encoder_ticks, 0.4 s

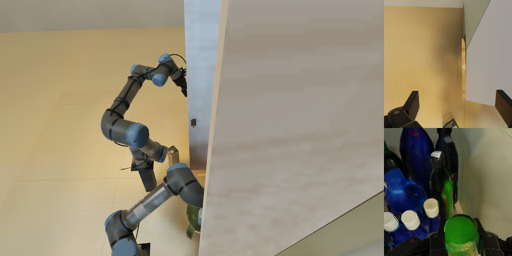R joints 116 -25 72 -178 -120 28, 795 64 403, 74 -20 -64, -26 -97 0, 33. L joints -24 -67 -102 -89 63 61, 377 548 864, 48 -2 -87, 2 -100 4, 87. Camera 293 -528 1739, 6 66 -75, 100 -9 0
3364,1760,2863,18,686,2368,33,1775,1291,883,1031,2766,2739,87

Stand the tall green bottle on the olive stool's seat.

3347,1663,2972,1,754,2286,0,1775,1291,883,1031,2766,2739,87
